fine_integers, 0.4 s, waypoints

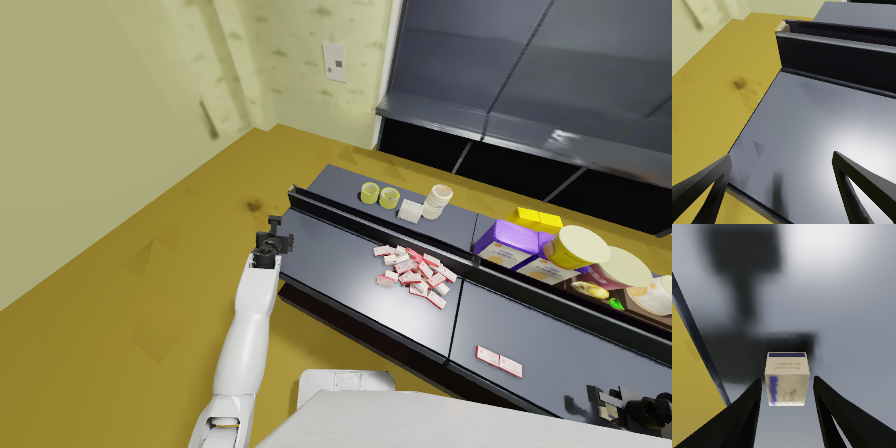R 82 -788 36, -8 -17 -98, 91 -42 0, 45. L 605 294 178, 79 7 -61, -1 -99 -14, 89. Base. Camera 158 60 896, 58 1 -82, 2 -100 0
8182,-78792,3599,25515,16312,-2451,4534,60528,29381,17806,-27165,1110,-13225,8895,0,0,0

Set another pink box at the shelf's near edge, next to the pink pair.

8245,-79158,7095,25553,16115,-2426,4568,60526,29369,17795,-27172,1110,-13226,8880,-77,-28,11
